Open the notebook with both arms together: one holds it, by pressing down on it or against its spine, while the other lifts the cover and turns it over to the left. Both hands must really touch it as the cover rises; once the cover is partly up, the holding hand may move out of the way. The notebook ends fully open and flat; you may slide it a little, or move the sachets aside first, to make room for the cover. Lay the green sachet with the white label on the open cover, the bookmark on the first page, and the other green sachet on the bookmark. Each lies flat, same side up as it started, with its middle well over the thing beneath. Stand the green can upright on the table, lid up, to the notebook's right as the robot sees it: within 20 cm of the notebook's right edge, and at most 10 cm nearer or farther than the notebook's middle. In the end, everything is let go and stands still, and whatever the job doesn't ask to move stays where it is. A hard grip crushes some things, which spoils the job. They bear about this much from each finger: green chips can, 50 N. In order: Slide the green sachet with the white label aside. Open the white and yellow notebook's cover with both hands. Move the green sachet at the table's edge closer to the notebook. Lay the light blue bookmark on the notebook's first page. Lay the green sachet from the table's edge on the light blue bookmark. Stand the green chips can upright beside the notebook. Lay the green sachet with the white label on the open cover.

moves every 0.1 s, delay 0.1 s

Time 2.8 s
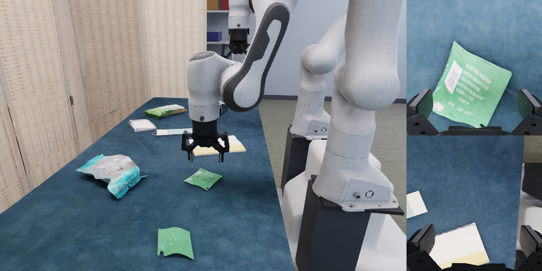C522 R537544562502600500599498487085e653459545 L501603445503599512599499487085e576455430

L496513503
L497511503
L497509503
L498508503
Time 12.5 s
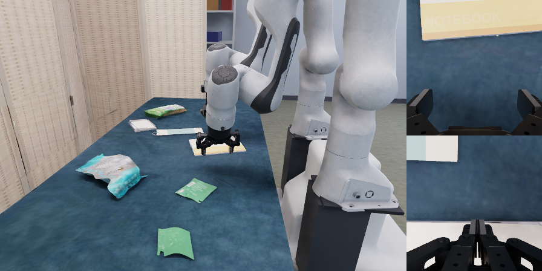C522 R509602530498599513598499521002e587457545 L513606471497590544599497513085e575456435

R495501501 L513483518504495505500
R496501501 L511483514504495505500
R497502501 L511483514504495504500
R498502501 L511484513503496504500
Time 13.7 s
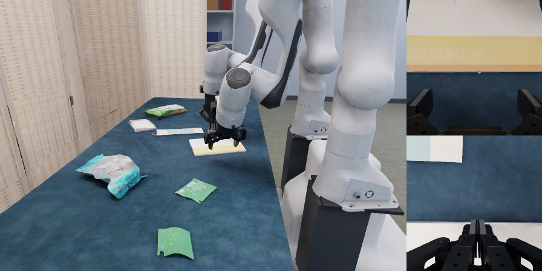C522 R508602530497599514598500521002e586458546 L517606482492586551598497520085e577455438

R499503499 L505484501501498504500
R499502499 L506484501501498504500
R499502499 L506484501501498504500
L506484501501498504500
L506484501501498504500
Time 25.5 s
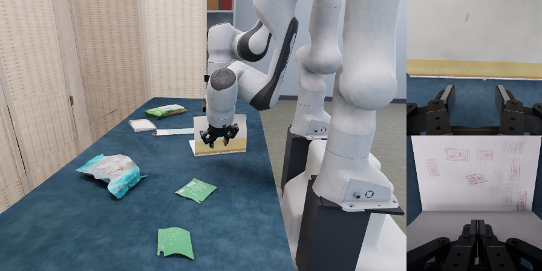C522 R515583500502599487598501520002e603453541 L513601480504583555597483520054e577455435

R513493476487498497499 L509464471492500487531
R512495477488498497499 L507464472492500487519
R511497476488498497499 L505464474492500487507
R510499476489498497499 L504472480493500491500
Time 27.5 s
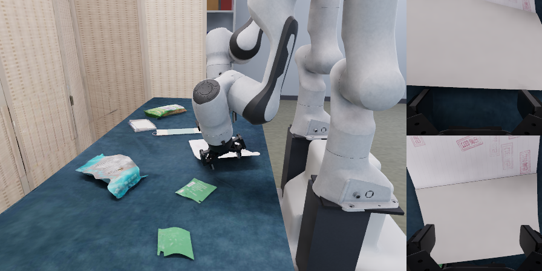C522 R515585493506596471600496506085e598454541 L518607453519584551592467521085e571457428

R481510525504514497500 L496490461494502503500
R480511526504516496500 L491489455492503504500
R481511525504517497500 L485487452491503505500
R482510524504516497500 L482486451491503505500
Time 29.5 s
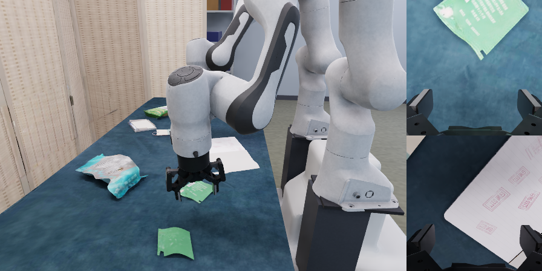C522 R494597522503599486577489438085e580461543 L494604397504598519598492519085e566459419

R485506521503512499500 L485502462491503502500
R485506522503513499500 L484504461491503503500
R482507524503515499500 L480505455490504503500
R486505519502511500500 L485503464491503502500
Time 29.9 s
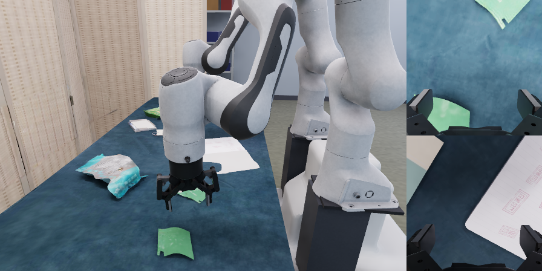C522 R490599527503599489568490427085e577462543 L490605387501599512598496517085e562461417

R485506519503511500500 L485508463491503502500
R485507519503512499500 L483512462491503502500
R484507521503515499500 L481516458491504503500
R487505516502511499500 L486512466492503502500
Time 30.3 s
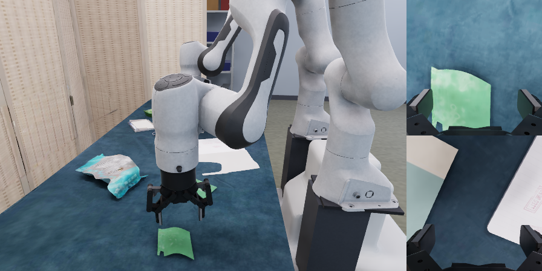C522 R486600533502600492558492419085e574464544 L485609377499600505599500516085e557464416

R485507519503513499500 L491507477494502501500
R483508522504517499500 L494501488496502500500
R480511527505519499500 L496496495497502500500
R478512528504517499500 L497493496
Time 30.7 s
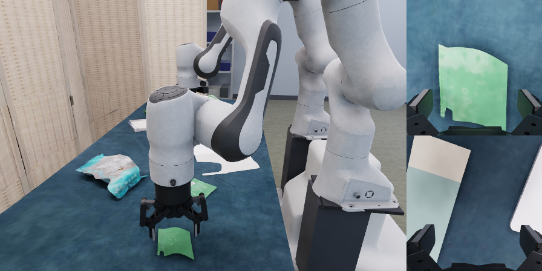C522 R482602538501600495544495410085e571467543 L483612372499600503599501515085e553467414

R479513527503514499500 L498493497
R484510520502509499500 L499493497
R487509516502508500500 L499493497
R490507513502508500500 L499493497
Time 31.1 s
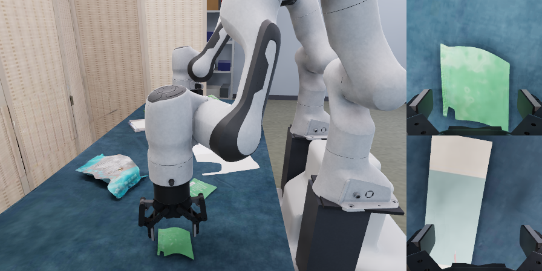C522 R477606545501600498532498405085e566470543 L483612372499600502599501513085e552467414

R491505512502508500500 L500494498
R491504512502507500500 L500494498
R492504511501506500500 L500494498
R492504510501505500500 L500494499
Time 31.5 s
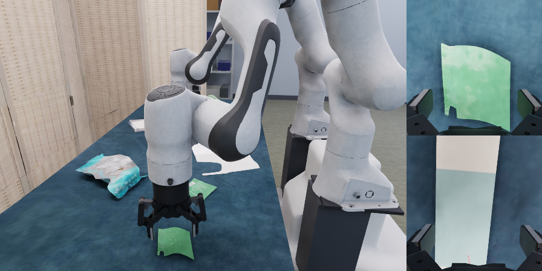C522 R475608547501600499525499403085e564472543 L483612372499600501599501512085e552467414

R493504510501505500500 L501495499
R493504510501505500500 L501495499
R494502508501504500500 L501495499
R496501506 L501495499
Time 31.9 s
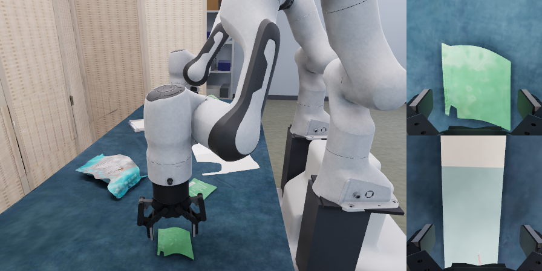C522 R473609549501600500520500402085e563473543 L483612372499600501599501512085e552467414

R497500504 L501495499
R499499503 L501495499
R499499503 L501495500
R499499503 L501495500
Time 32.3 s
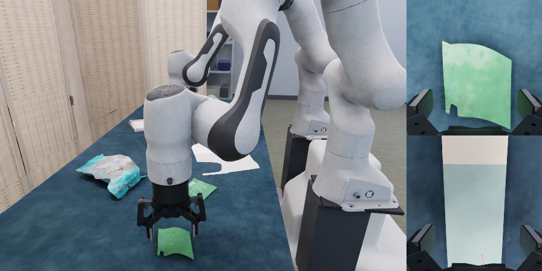C522 R472609549501600501519501402085e562474542 L482612371499600500599501513085e553467414

R499499504 L501495501
R499499504 L502496502
R499499504 L502498502
R500499503 L503499502
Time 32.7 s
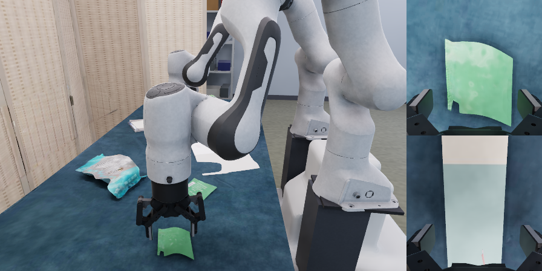C522 R472609549501600501519501402085e562474542 L482611371499600500599501513085e553467414

R500499503 L503499502
R500499503 L503499503
R500499502 L503499503
R500499502 L503499503
R500499502 L503499503
L503499503
L503499503
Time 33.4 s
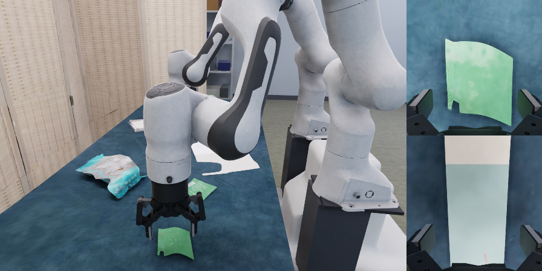C522 R472609550501600501519501402085e562474542 L482611371499600500599501513085e553467414

L503499503
L502499502
L501499502
hold
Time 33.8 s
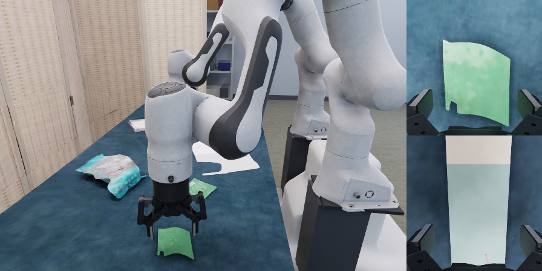C522 R472609550501600501518501402085e562474543 L483610371499600500599501513085e554467414

hold
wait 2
R502504500499499500494 L500506502
R504508500499499500494 L500510503
R505511500499499500495 L500513504
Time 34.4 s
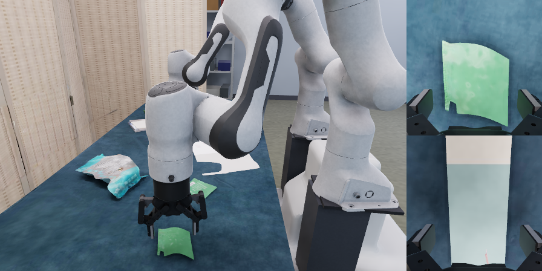C522 R472609550501600501519501402079e562474542 L483611372499600500599501513085e554466414

R505513500 L499515502
R504513499 L497517499
R502513499 L496518497
R500512499 L496520496
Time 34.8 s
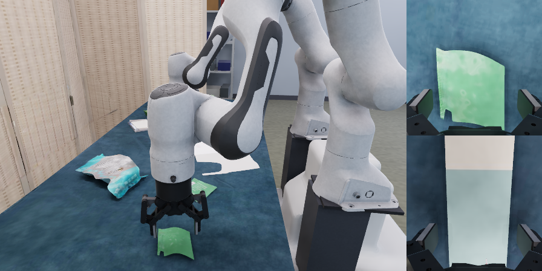C522 R474613551503600502519501402079e561475542 L484612374499600501599501512085e553467414

R499511498 L495521496
R499508498 L495519496
R498506497 L495516496
R498504497 L494514496
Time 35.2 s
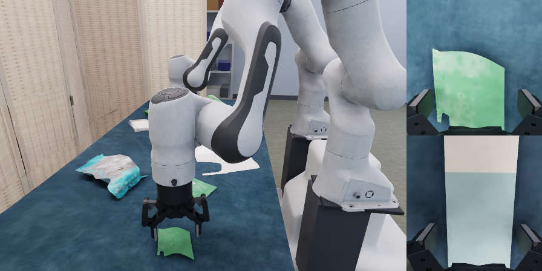C522 R474615551503600502520501402079e560476542 L485614373500600500599500512085e552467414

R498502497 L493512496
R498502497 L493512496
R498502497 L493512496
R498502497 L493512496
R498502497 L493512496
R499502498 L494511496
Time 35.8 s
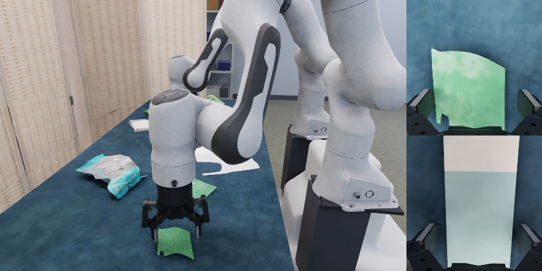C522 R473615551502600502520502402079e560477542 L484615373499600500599501513085e552468414

R500502499 L494509497
R502502500 L494505497
R502501500 L495501498
R502500499 L495499498
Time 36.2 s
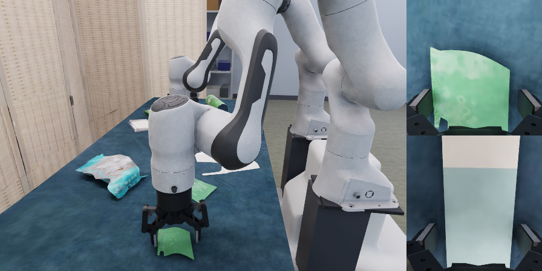C522 R473615551501600501520500402079e559477543 L484617373499600500599501514085e550470414

R502500498 L496499499
R502499498 L496499499
R502499498 L497499499
R502499499 L497499499
R502499499 L497499499
R502499499 L497499499
R502499499 L497499499
L497499499
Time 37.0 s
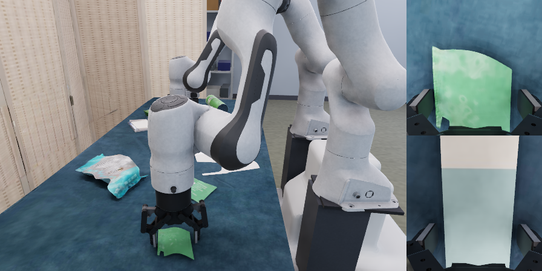C522 R473616550501600500519500402079e559477543 L483617373499600500599501514085e550470414

L498499499
hold
R500498500
R500498500
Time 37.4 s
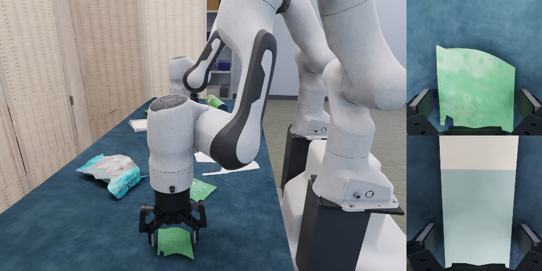C522 R473616550501600500519500402079e559477543 L483617372498600500599502513085e550470413

R501498500
R501498500500500500495 L501501501501499500495
R501499500500500500495 L501502501501499500495
R501501500500500500490 L500504501500500500489
R501501500500500500495 L500505500500500500493
R501501500501500500477 L500504500500500500472
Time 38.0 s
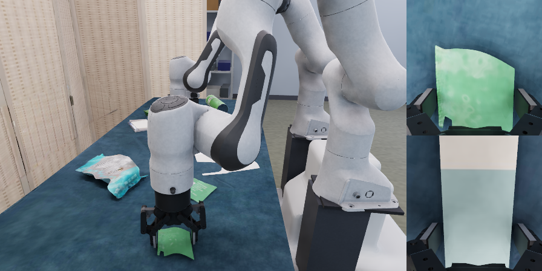C522 R473615550501600500519500402069e559477543 L483617372498600501599502514073e550470413

R501504500501500499482 L500504500500500500478
R501504500501500499483 L500505500500500500478
R504504500501500499488e499501499 L502505501500500499483
R503504500501500499488 L503505501499500499484
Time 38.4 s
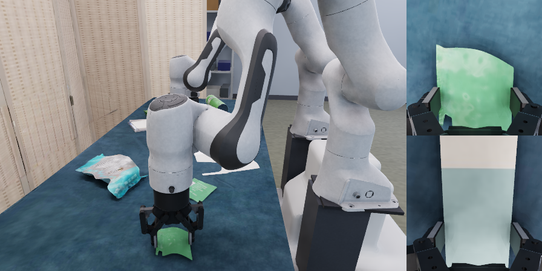C522 R474615550501600500519500402064e560476543 L482616372498600501599502514068e550470413

R501504500501500499488 L503505501499500499484
R501505500 L503504501
R501506500 L503504501
R500500500500500500490 L500500500500500500490
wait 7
R500495500
R500490500
R500481500
R501472501
R510467493
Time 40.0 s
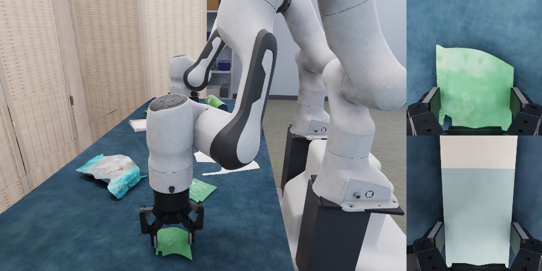C522 R473613550499600499519500402064e561475543 L482616372498600501599502514068e550470413

R520465485
R531473475
R538482468
R540489466502500498490
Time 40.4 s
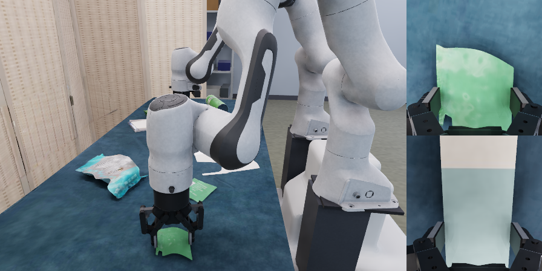C522 R477605544499600498520498402064e567470542 L482616372498600501599502514068e550470413

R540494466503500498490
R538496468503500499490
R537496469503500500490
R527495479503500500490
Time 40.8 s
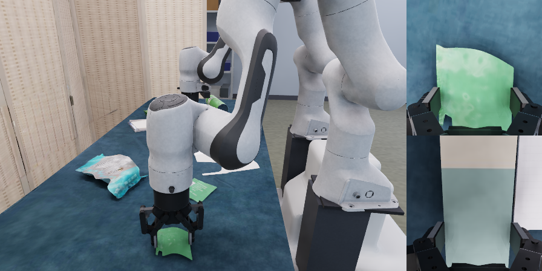C522 R488605533501600497521497402063e573466540 L482616372498600501599502514068e550470413

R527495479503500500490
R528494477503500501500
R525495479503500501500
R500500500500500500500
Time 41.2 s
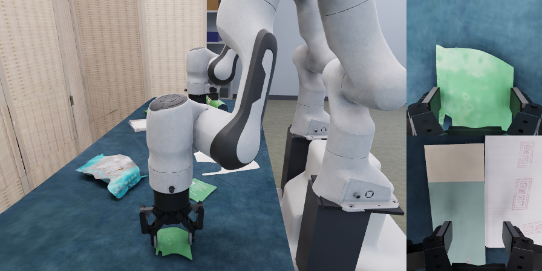C522 R496605525501600497521497402051e577463538 L482616372498600501599502514068e550470413

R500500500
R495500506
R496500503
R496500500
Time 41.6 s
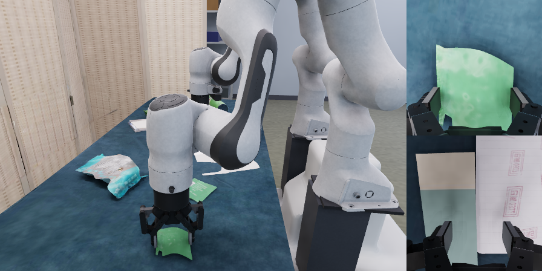C522 R496605525501600497521497402051e578463538 L482616372498600501599502514068e550470413

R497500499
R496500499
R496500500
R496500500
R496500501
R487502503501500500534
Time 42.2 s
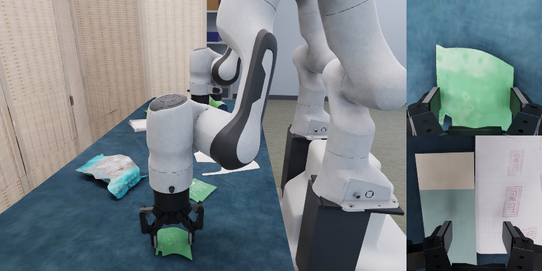C522 R497605525501600497521497402051e577463538 L482616372498600501599502514068e550470413

R478504505501499500534
R467507507502498500533
R462510509502498499519
R463513510503498498506
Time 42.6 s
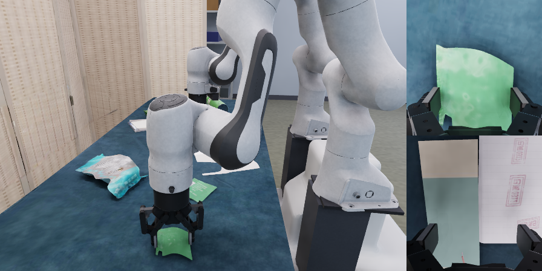C522 R491604526499600497522497403085e575464538 L482616372498600501599502514068e550470413

R473512508503499497500
R477511507503499497500
R480509507503498498500
R481507507503498498500
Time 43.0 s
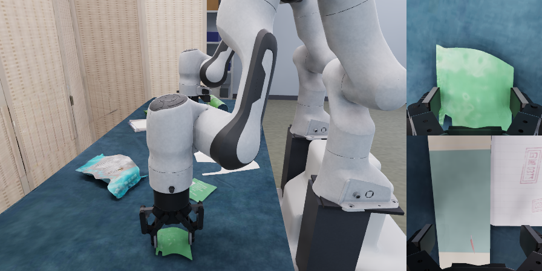C522 R484607526499600498522498403085e570468537 L482616372498600501599502514068e550470413

R483506508503498498500
R485505509503498498500
R485505509503498498500
R486505509503499498500
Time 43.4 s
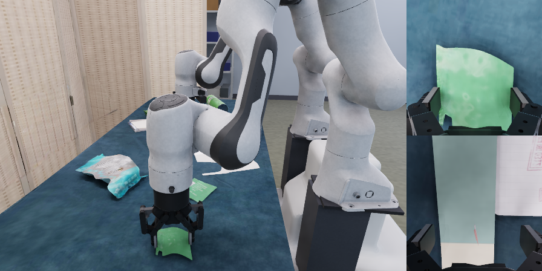C522 R480608527499600498523498403085e568470537 L482616372498600501599502514068e550470413

R486505509503499498500
R489505508503499498500
R492505507503498498500
R494504507503498498500
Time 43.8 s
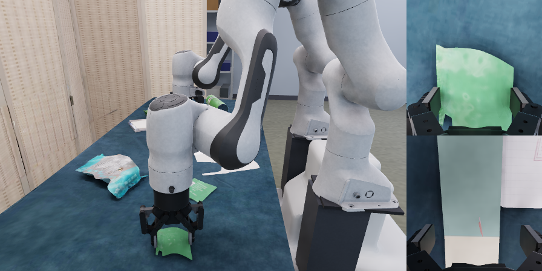C522 R478608528499600498523498403085e566471537 L482616372498600501599502514068e550470413

R496503506503499498500
R496503506503499498500
R496502506503499498500
R496502506503499498500
R496503506503499498500
R497503507503499498500
R497503507503499498500
R497503507503499498500
R497503507503499498500
R497503507503499498500
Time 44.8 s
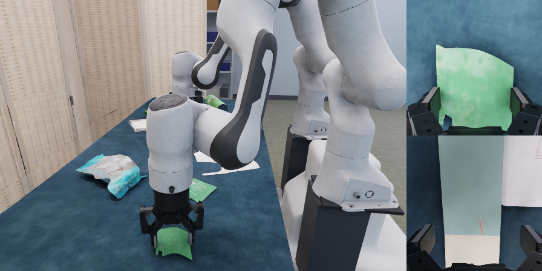C522 R478608528500600498523498403085e566471537 L482616372498600501599502514068e550470413

R496503506503499498500
R497502503
R498501501
hold
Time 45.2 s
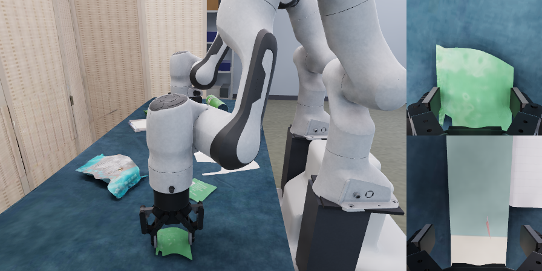C522 R477609529501600500524500403085e565472537 L482616372498600501599502514068e550470413

hold
hold
hold
R501504498501500500494
R502508497500500500494
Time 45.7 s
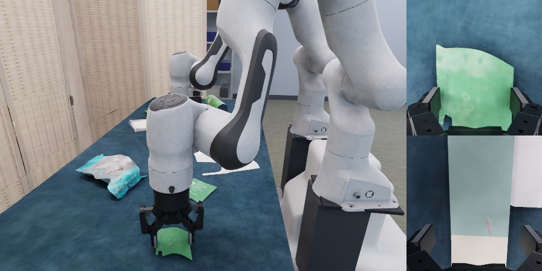C522 R477609529501600500525500403084e565473536 L482616372498600501599502514068e550470413

R503511497500500500495
R502513498
R501513498
R499512497
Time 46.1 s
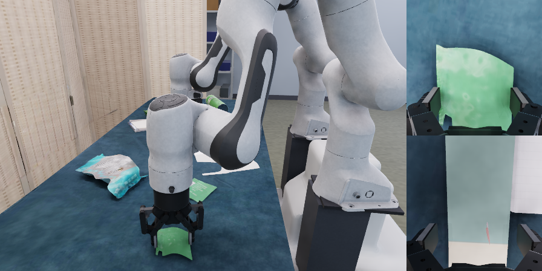C522 R478612529503600501525500403079e564474536 L482616372498600501599502514068e550470413

R497511497
R496510496
R496507496
R496505496
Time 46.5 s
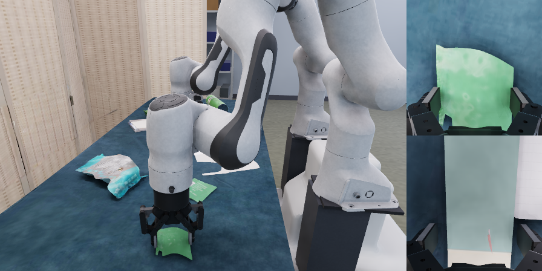C522 R478615530503600502525501403079e562475536 L482616372498600501599502514068e550470413

R497503496
R497501495
R497501495
R497501495
R497501496
R497501496
R498501496
R498501496
R498501496
R498501496
R498501496
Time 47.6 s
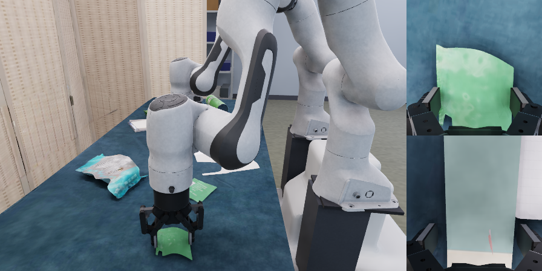C522 R478615530503600502525501403079e562475535 L482616372498600501599502514068e550470413

R499502496
R500502497
R501502498
hold
